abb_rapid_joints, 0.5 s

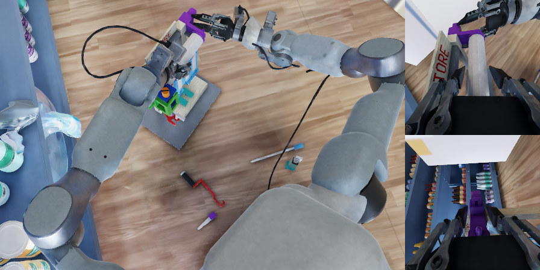R joints -29 24 -45 63 154 -22 -48, 601 -427 360, 90 44 -1, -1 -1 -100, 44. L joints -16 -89 71 -66 -66 30 12, 539 -306 365, 22 -66 -72, -98 -17 -14, 56. Camera 116 44 1433, 19 -20 -96, -72 -69 0
T_ROB_R: MoveAbsJ [-28.6,24.4,-44.6,62.6,154.0,-21.8,-47.6], vmax, fine, tool0;
T_ROB_R: g_MoveTo 44.0;
T_ROB_L: MoveAbsJ [-16.4,-89.0,70.7,-65.8,-66.2,29.6,12.4], vmax, fine, tool0;
T_ROB_L: g_MoveTo 56.4;

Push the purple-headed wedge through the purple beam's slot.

T_ROB_R: MoveAbsJ [-33.9,22.7,-39.4,64.4,152.4,-22.3,-48.3], vmax, fine, tool0;
T_ROB_R: g_MoveTo 45.2;
T_ROB_L: g_MoveTo 55.8;
